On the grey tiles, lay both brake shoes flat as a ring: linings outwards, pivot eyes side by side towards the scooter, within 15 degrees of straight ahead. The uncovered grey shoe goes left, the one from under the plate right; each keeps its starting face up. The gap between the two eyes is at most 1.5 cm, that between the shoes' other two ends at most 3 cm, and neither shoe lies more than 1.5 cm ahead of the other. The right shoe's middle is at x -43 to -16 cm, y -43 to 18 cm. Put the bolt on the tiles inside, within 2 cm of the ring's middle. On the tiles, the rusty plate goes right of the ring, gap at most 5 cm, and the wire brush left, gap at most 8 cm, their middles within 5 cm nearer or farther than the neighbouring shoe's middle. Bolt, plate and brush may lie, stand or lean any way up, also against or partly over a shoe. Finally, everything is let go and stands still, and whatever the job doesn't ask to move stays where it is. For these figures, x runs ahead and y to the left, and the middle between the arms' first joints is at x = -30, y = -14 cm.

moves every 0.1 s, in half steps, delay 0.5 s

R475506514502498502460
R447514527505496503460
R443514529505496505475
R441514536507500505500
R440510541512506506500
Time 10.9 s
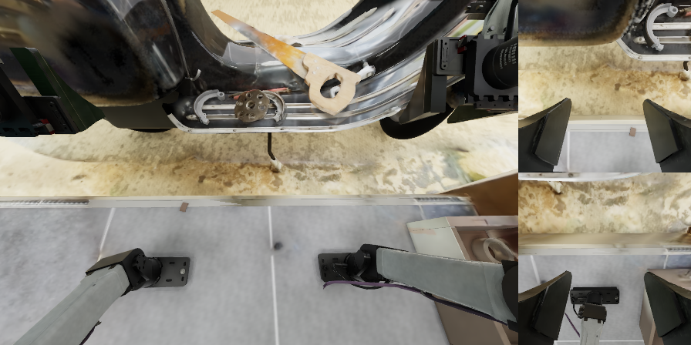C566 R579559310500589546600499501087 L416556309498554584600502501087

R429516547512504506500
R449512536509506504500
R452510540512508506500
R445514546512508506500
R427520550512506506500
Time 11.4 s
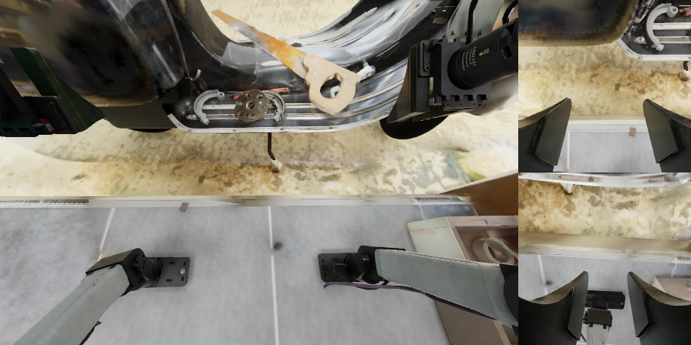C566 R569562313496588547600501508047 L416556309498554584600502501087

R444514542509506504500
R446514543510508506500
R445514546512508506500
R427520550513506505500
R443516540509506504500
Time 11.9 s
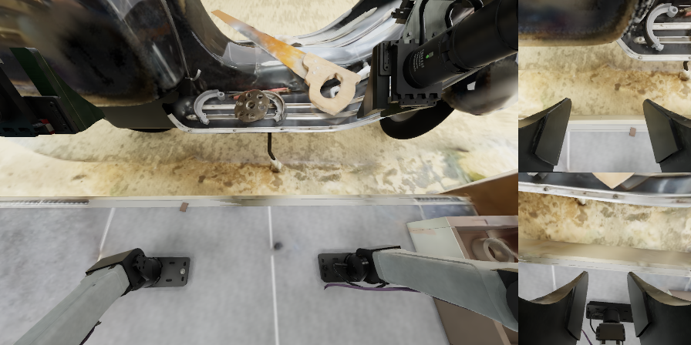C566 R556565319492586550599503510047 L416556309498554584600502501087

R444516542512508506500
R440514544513508505500
R427518548516506507500
R442516540512504506500
R444518542512506506500
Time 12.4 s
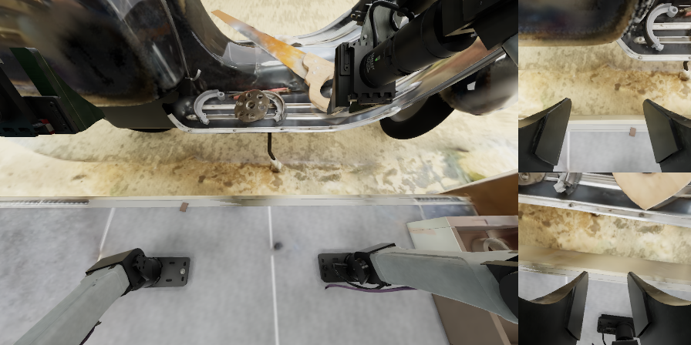C566 R543569324489584554599505513047 L416556309498554584600502501087

R439514545514508507500
R423518549516506507500
R439516539512506506500
R440516541514508507500
R439514545516508507500
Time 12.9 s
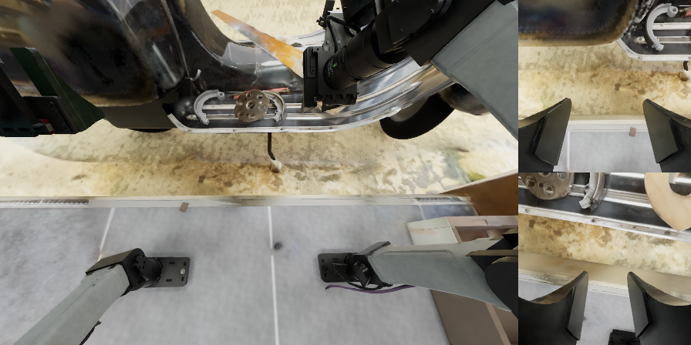C566 R531573330487581557599506514047 L416556309498554584600502501087

R421516549518506508500
R437516539514506507500
R438514541514506509500
R434506544519508510500
R419510549519506510500
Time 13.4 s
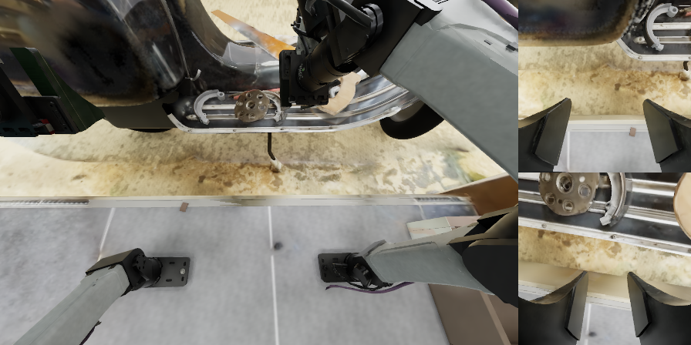C566 R519576335485578561599507515047 L416556309498554584600502501087

R433508540516506509500
R432502544519506510500
R429490549524508513500
R414490555526506517500
R428488545522506514500
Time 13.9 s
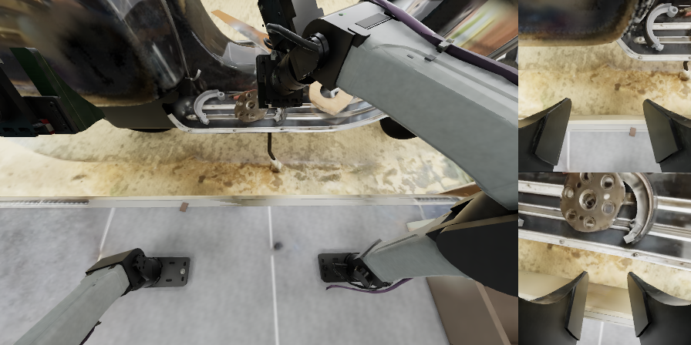C566 R507582340483574565598508516047 L416556309498554584600502501087

R426488546522506515500
R423484550524506517500
R410486556527506518500
R426486544522506515500
R425490542522506515500
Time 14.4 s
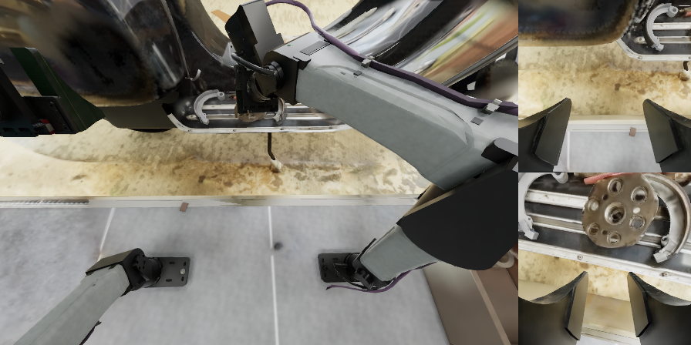C566 R494589344481570568598509518047 L416556309498554584600502501087

R422488545522506517500
R411488551527506518500
R427488541522504517500
R432490536520504516500
R439482537520506516500
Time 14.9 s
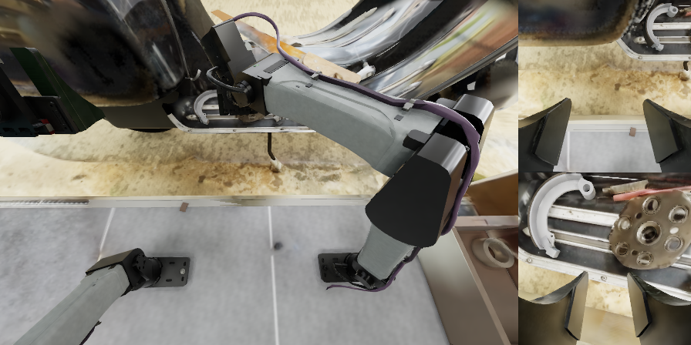C566 R482593349478565573597511520047 L416556309498554584600502501087

R437478539522506517500
R442482534520504516500
R449484528516504515500
R455482529516504515500
R461478525515506513500
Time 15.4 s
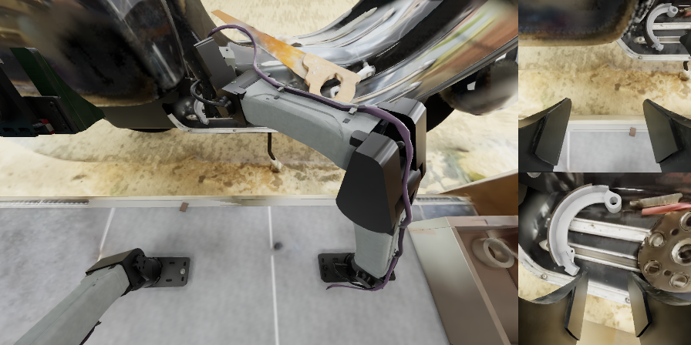C566 R471597354475558577597513522047 L416556309498554584600502501087

R464478523515504513500
R464480521513504513500
R463482519513504513500
R466482520513504511500
R472480519511504512500
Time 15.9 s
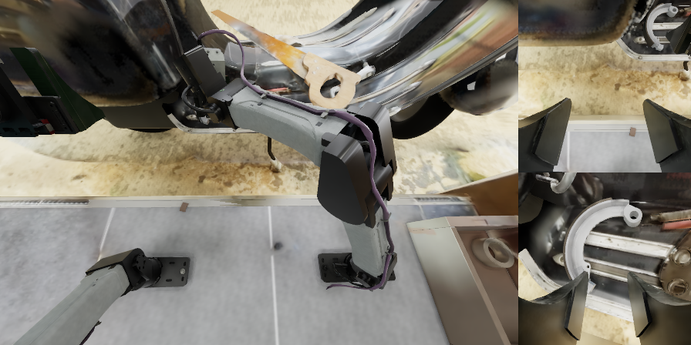C566 R463599357473553580596515523047 L416556309498554584600502501087

R475478516510504510500
R479476515510504510500
R481476515510504510500
R480478513508504508500
R482480512508504508500
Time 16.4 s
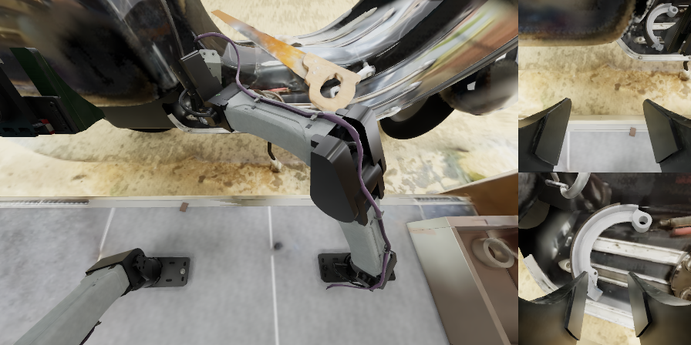C566 R460600358472550582596516523047 L416556309498554584600502501087

R484482510508504506500
R491490504505502505500
R495494503
hold
hold
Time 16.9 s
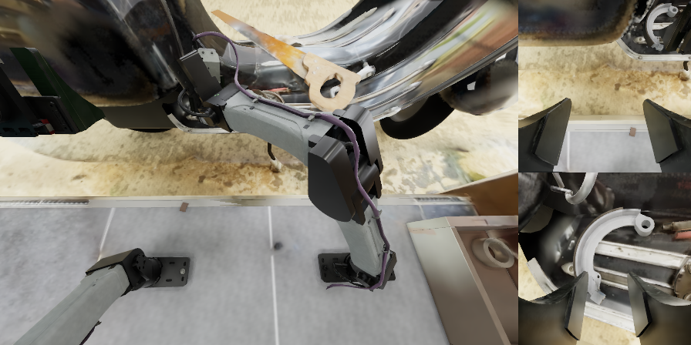C566 R459599359471548583596517523047 L416556309498554584600502501087

hold
hold
hold
hold
R489508507498500502500
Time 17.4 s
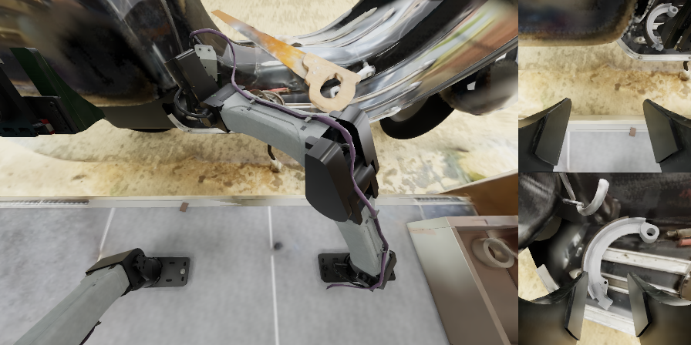C566 R457597360471545585596519523047 L416556309498554584600502501087

R476514514
R465522518499500504500
R462532515
R470540505496498499500
R477540499493498497500
R488540494493498497500
R493536495495500497500
R499534494495500497500
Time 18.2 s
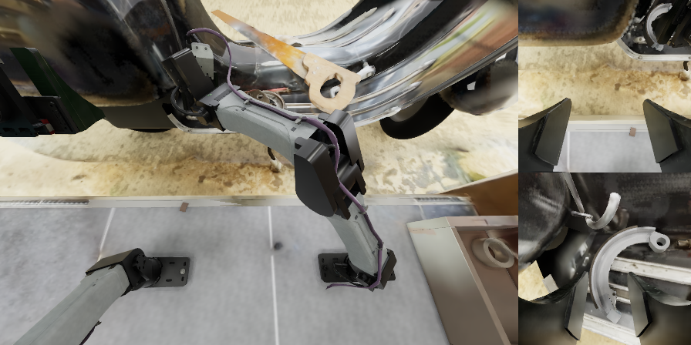C566 R453597364470542586595522523047 L416556309498554584600502501087

R497530495
R497526495
R497524495
R497520495
R497518495
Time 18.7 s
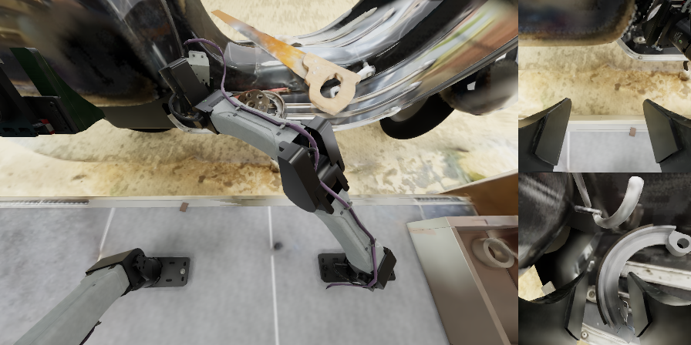C566 R449603365469542585595523522047 L416556309498554584600502501087

R499516494
R499516494
R499514496
R499514494
R501514494
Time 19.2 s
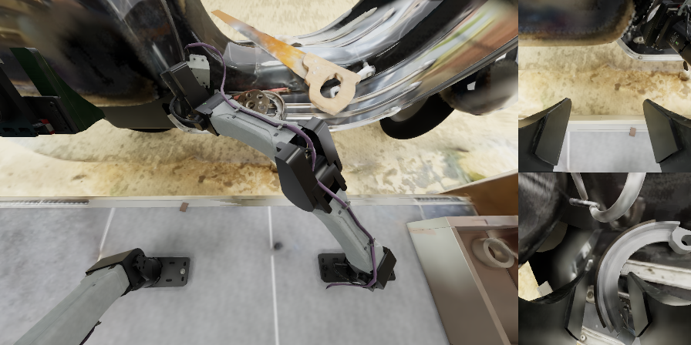C566 R448605365470543585595523522047 L416556309498554584600502501087

R501512496
R503510497497500497460
R504512499497500497460
R503510497497498497471
R504510499497498497471
R504510499497498497471
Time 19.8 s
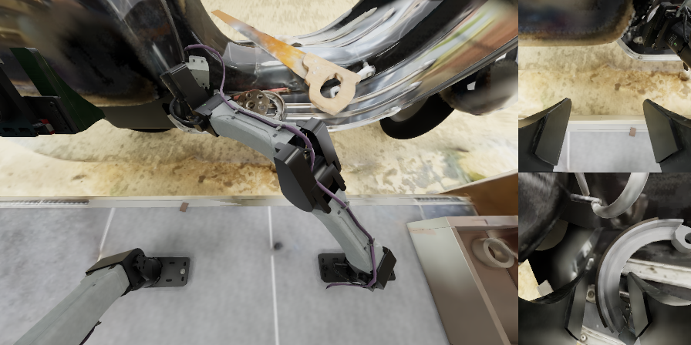C566 R448606365469543585595523522047 L416556309498554584600502501087

R507494496
R511476493
R524454486
R538434479
R547420473
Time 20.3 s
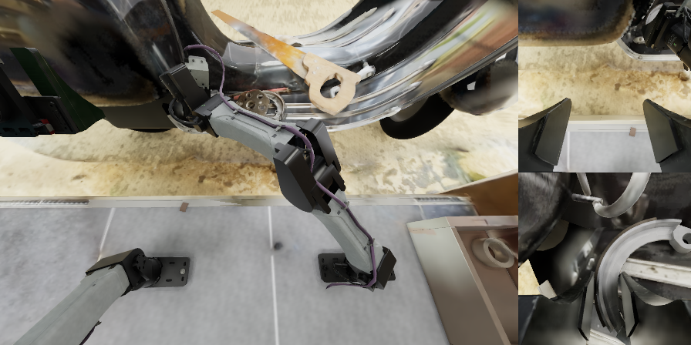C566 R448606365470543585595523522030 L416556309498554584600502501087

R548406468
R534406478
R522406489506498507490
R514406497509498510490
R510406500509498510490
R510406500509498512490
R508406500509498512490
R509408502509498512490
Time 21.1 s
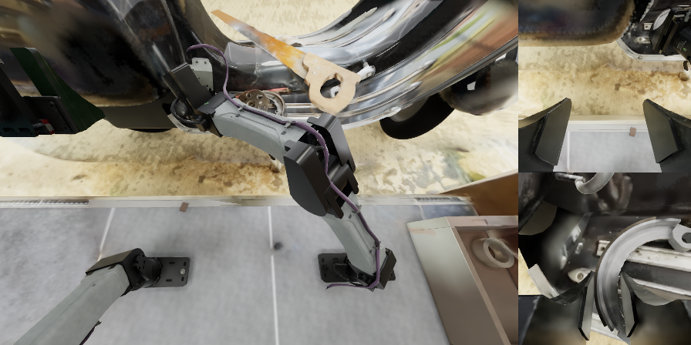C566 R453606360472549583596518521030 L416556309498554584600502501087

R505416505511500512490
R503436505508500508490
R499466504505500505490
R497492503
R495504503
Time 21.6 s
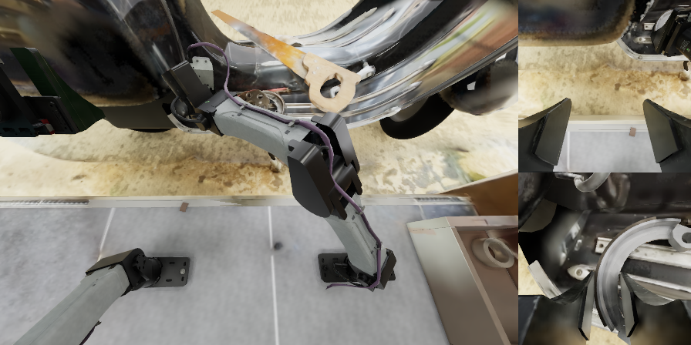C566 R454603359472549582596519522030 L416556309498554584600502501087

R494504501
R494504501
R495504503
R495504503
R495502503
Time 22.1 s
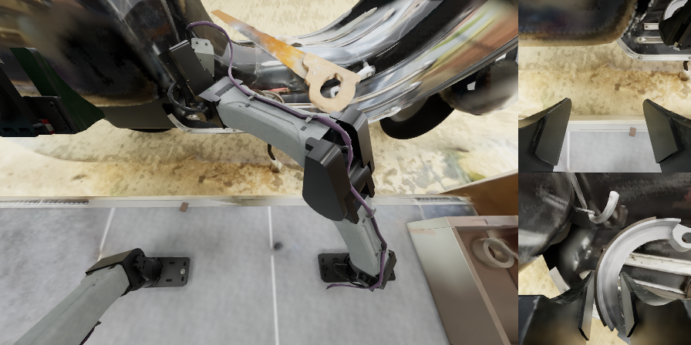C566 R455593360470545584595522522030 L416556309498554584600502501087

R496506501
R498512500
R498516500
R498516500
R503518470499500496490 L515504511500504500471
R509518440501500494490 L530508524500510500471
R515518431500500492490 L533508527500510500483
R518488416505502495490 L532508534500508502500
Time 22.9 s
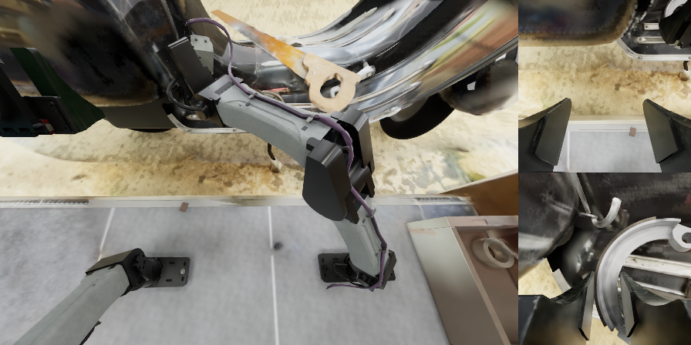C566 R455592360469543585595523522030 L416556309498554584600502501087

R514444417515504505490 L531504538504506501500
R522426417520508508490 L536504541507508503500
R520426442521510512490 L525500535507504503500
R522440444519510510490 L525500537507504503500
R529462438514512509490 L530498540509504502500
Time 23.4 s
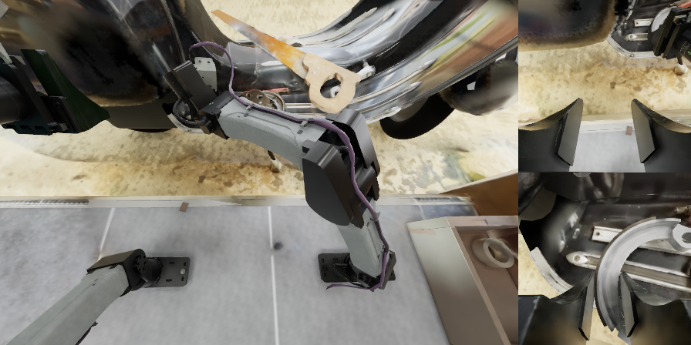C566 R457604353472551581596517523030 L421558311504556583600501494058

R535478422511512504490 L539498544509506502500
R528472436510510506490 L529496536509504502500
R524468435512510509490 L529500538509504502500
R528470434513510511490 L535502543509504502500
R536478424510510508490 L544506549509506502500
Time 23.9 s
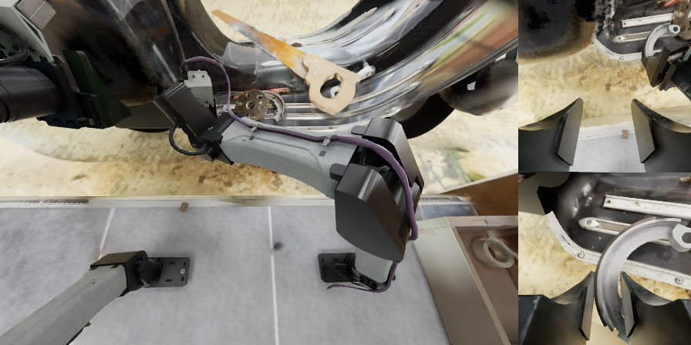C566 R458600338470548582595514527030 L428561316509557582599502487058

R529476438510510508490 L534504541509504502500
R527480438509510510490 L535508545509504502500
R530488436508508508490 L543510552511506502500
R538498424506508507490 L557516561511510502500
R531494439506508507490 L545514551508506500500
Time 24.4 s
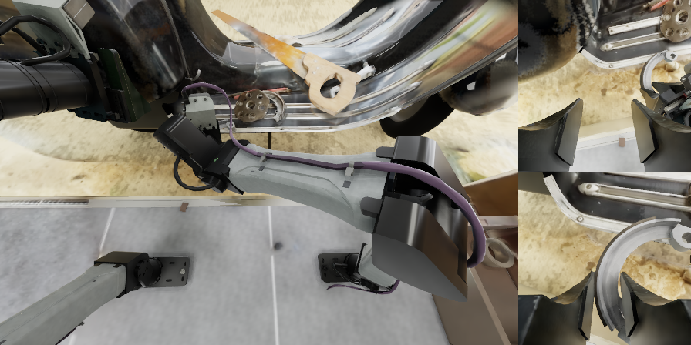C566 R461602323470548583595510528030 L437563321514557581598504480058

R528494442506506509490 L545514553510506500500
R530496444504506507490 L548514557512506497500
R536504434503504505490 L560522564512508497500
R529500446503504505490 L549518554512506497500
R531502448503502505490 L551518554512506497500
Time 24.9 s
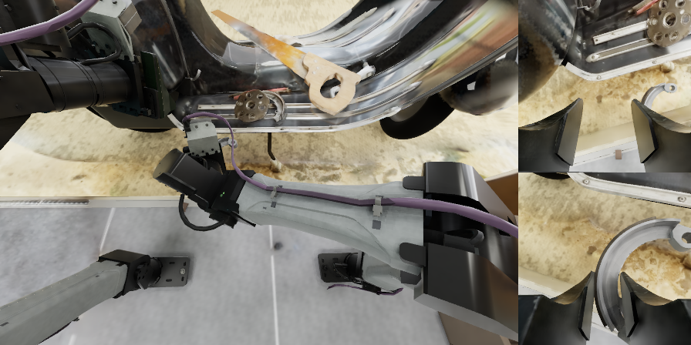C566 R464605308468548582594509532030 L446568328519558579596506472058

R531506448503502505490 L554516555513506495500
R535510439503500505490 L566520563515506494500
R530504450503502505490 L553516551513504495500
R528502453502500508490 L555514551513504495500
R530504450502500508490 L558514554515504494500
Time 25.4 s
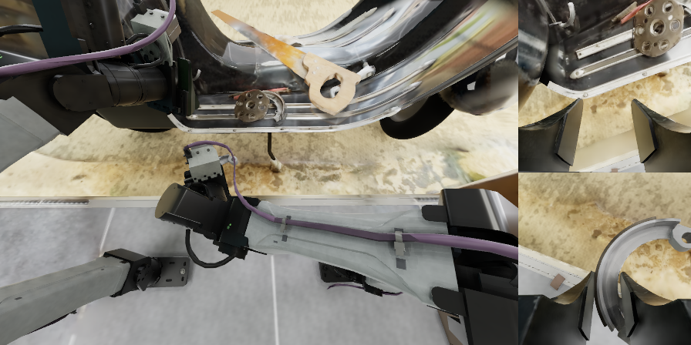C566 R465608295464549579593510537030 L456574337525557578594507466058

R534510441501498506490 L567522560516504496500
R528506451503500505490 L557514551516504496500
R528506453503500505490 L555506553518502496500
R532508454504500507490 L559498558521502493500
R536514444501498506490 L571506566521502493500
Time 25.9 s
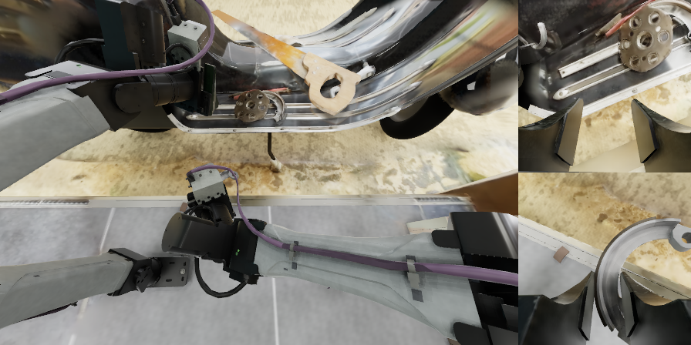C566 R467613284458551575590510543030 L466581344530555578592507460058

R533508457503500505490 L560498556519502494500
R530506462502502508490 L556490555521502493500
R530504469502502508490 L550480556523500493500
R532504468502502508490 L552480558523500493500
R529502473503504505490 L549486550521500493500
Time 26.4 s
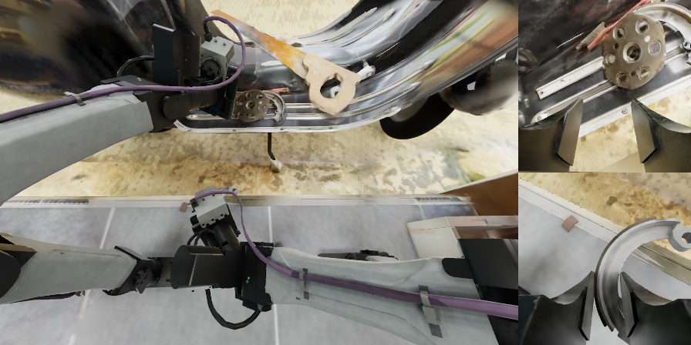C566 R468617271452553570586510551030 L477591351533554577589508456058

R528500481504506507490 L540486542519500494500
R528500487503506505490 L534482539517500494500
R531502493505506505490 L531478538517500494500
R530500495505508505490 L529476536517500494500
R528498496505508505490 L528478531515500494500
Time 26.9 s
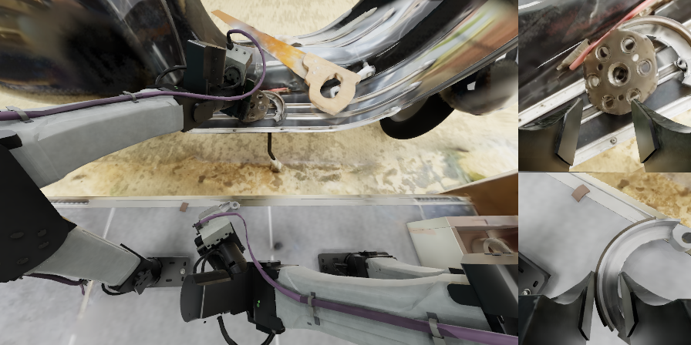C566 R470620261447554565582512556030 L487596357536551578588510454058

R528496498505508505490 L528482531513500495500
R529498500505508505490 L528482531513500495500
R529498502505508505490 L525482527513500495500
R528496506505508505490 L520480524513500495500
R527494510505510505490 L515476521513500495500
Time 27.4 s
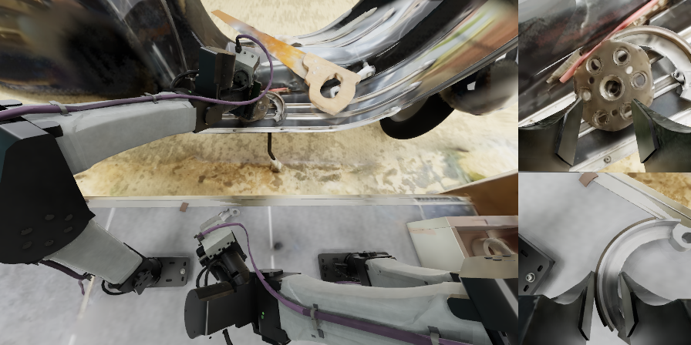C566 R470622256445555563580513559030 L491599360537549579588510453058

R525492511505510505490 L515476521511498495500
R525492511507510505490 L513478520512498497500
R525492513507510503490 L513480520510498498500
R521492512505508503490 L512482516510500498500
R512494509504506501490 L507486511506500499500
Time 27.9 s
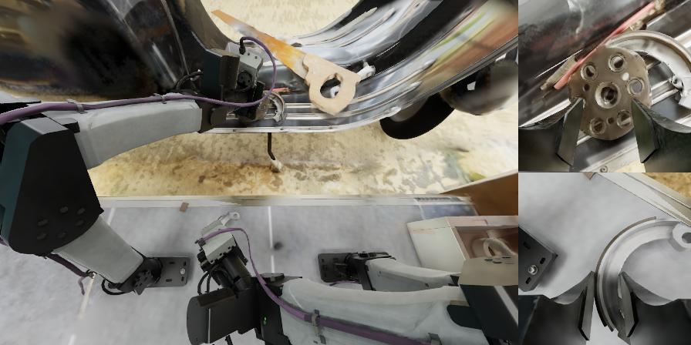C566 R471623254444555562579514560030 L493600362538547580587510452058

R510500506 L501492506
R507504503 L501496504
R506506501
R504506499 L500504498
R502504500 L500504498
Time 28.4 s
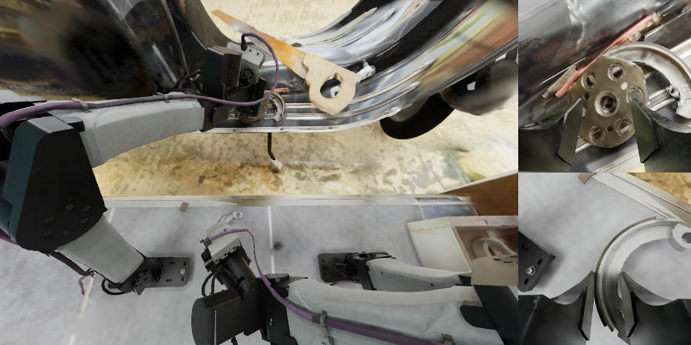C566 R473621255444552564580515558030 L495598364538544581588511453058

R502504498 L500504498
R502504498
R502504500 L500504498
L500504498
hold
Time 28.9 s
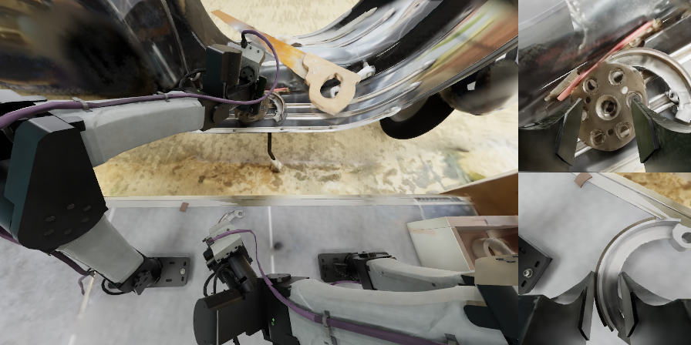C566 R474621256445551566581514557030 L495597365538543582588511454058

hold
L500504498
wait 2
R502518500 L497516495502500500500
R502534502500500500490 L494528493
R502540502 L494536493504500499500
R496542501 L494538493
R489530498 L497530497
R485520497497498507490 L498524498
R485516499497500507490 L498518498
R487516499499500506490 L497518497
R487516499 L497516497
R491514498 L497518495
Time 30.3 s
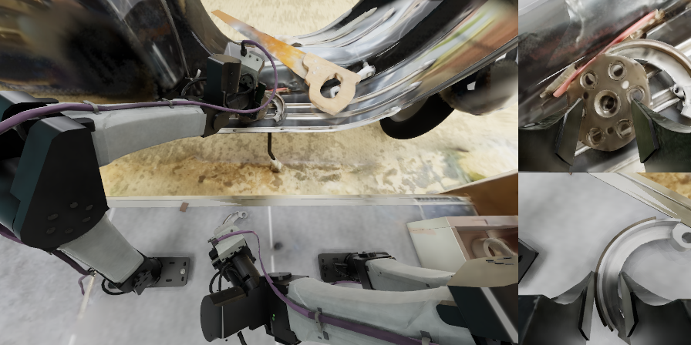C566 R476627256447553566582511557030 L494601364538542582588512453058

R492512500 L497518495
R492510500 L496518493
R492510500 L494518493
R494510499 L494518493
R494510499 L494520493
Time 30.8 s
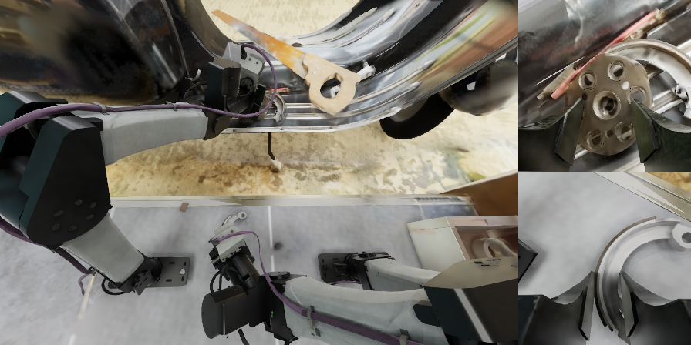C566 R475629256446552566581513557030 L495602364539540583588512454058

R496508499 L494518493
R498508500500498500518 L494518493495500503460
R502508500500498498518 L494518493495500503460
R502508500499498496516 L490518494495498505460
R504506499 L492518494493500504468
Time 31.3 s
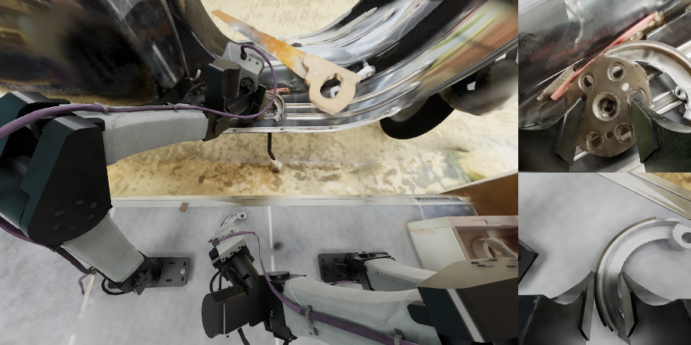C566 R475629256445551566581514557030 L495602364539538584588512454058

R504506499 L490518494493500504468
R503504497 L492518494493500504468
R503504497 L496518493493500504490
R503488497 L496502493493500504490
R503472497 L497488495493500504490
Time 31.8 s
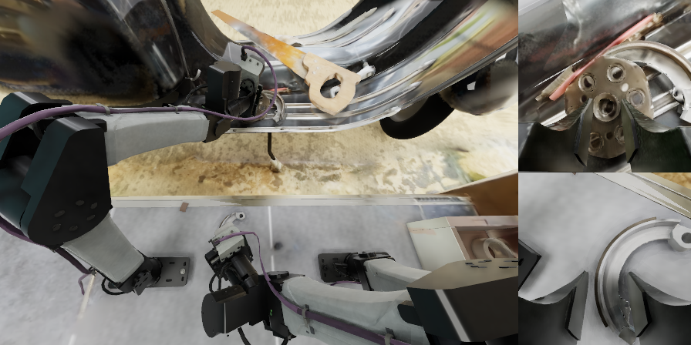C566 R474629256444550566581516556046 L495602364539537584588512454034

R502446498 L497470495493500504490
R495418497 L497452495495500503490
R487392495497498507500 L493432485
R487386495497498507500 L489414478
R495404495 L488400476
R502422498 L490384482511500493490
R503448497 L497384497516500490490
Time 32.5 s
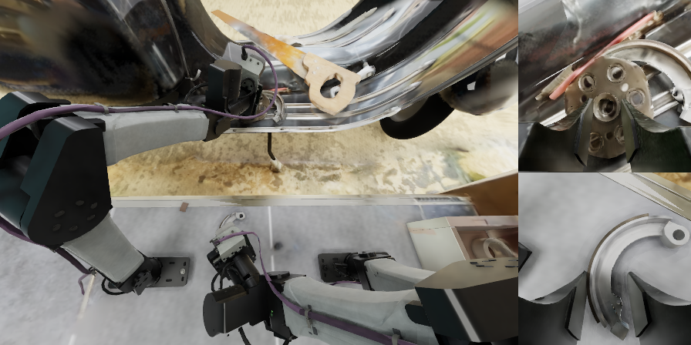C566 R476629256446552566581511557046 L495602364539540583588512454034

R503464497 L504384507522500487490
R499470496 L510386516525500486490
R495468497 L513380522529500483490
R491466496497500507500 L514378524529500483490
R489464496497500507500 L514378524529500483490
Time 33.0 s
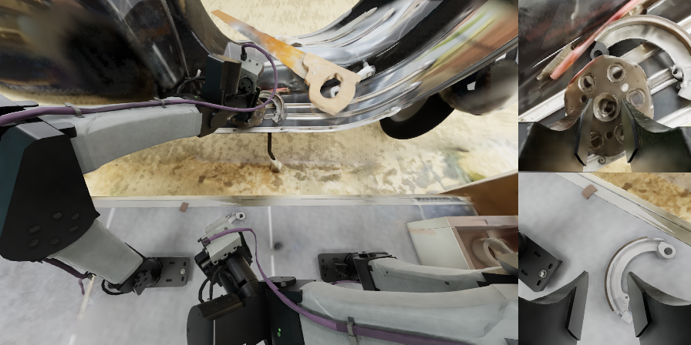C566 R474613256445551566581514557046 L492602358536551578587513452034

R489468496497500507500 L516384523529500483490
R493480497497500507500 L513400522525500484490
R500494498 L510432518520500489490
L507468515511500493490
R502504500 L506494509
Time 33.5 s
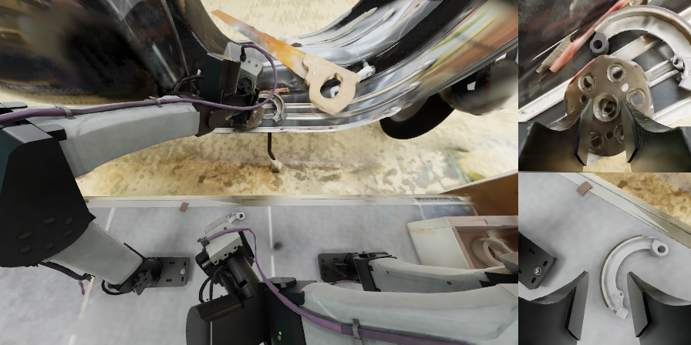C566 R475612256446552566581511557046 L491602357535553577587513452034

R502504500 L503504505
R502504500 L503506503
L503506503
L503508503
L502508502
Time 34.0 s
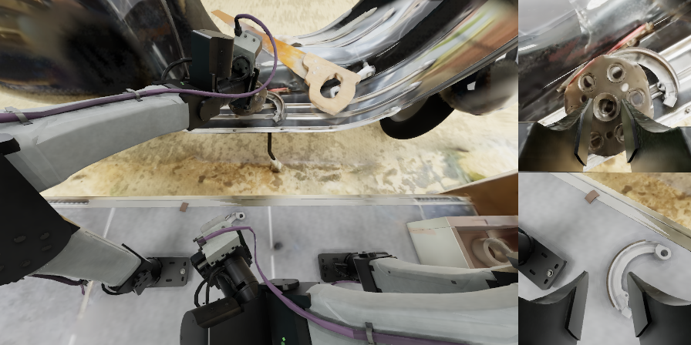C566 R474608255444551566581514557046 L492587359538542582588512453034

L502510502
L502510502
L500512500
L500510500
L500512500
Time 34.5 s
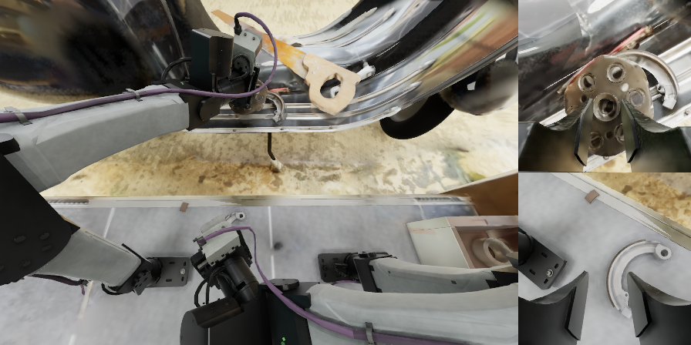C566 R474609255444551566581514557046 L492587359538541583588512453034

L500512500
L500510500
L500506500
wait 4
R514490524497498497506 L500506482498506498490
R532482548496498493506 L498510464498512498490
